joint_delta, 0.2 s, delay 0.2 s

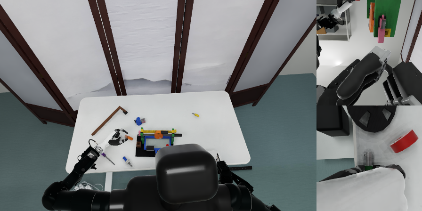R joints -20 -35 63 123 -130 20 -34, 274 -261 9, 0 28 -96, 100 -2 0, 13, tips -18 143 184, -14 176 188, -25 143 149, -46 148 144, -68 151 138. L joints -19 55 -37 -85 44 -3 -27, 393 215 159, 5 -99 12, 100 5 -3, 31, tips 44 116 189, 44 186 194, 49 130 148, 69 134 140, 89 138 129. Camera -104 41 1182, 57 -2 -82, -4 -100 -1

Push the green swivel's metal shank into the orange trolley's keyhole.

R494467681567724600509487 L490515497439580576502499t500500500i500500500m500500500
